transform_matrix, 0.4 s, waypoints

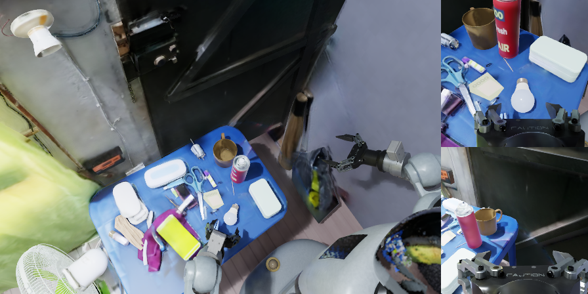R 309 -319 241, 80 22 -55, 27 -96 2, 101. L 359 89 82, 30 -57 -76, -89 -46 0, 76. Camera 206 248 1272, 31 -26 -92, -65 -76 0
right matrix: 0.530 0.275 0.802 0.309 0.165 -0.961 0.220 -0.319 0.832 0.016 -0.555 0.241; gripper: 0.101
left matrix: 0.349 -0.888 0.300 0.359 -0.678 -0.460 -0.573 0.089 0.647 -0.003 -0.762 0.082; gripper: 0.076

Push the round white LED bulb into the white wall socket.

left matrix: 0.336 -0.896 0.291 0.360 -0.683 -0.445 -0.580 0.081 0.649 -0.004 -0.761 0.077; gripper: 0.075
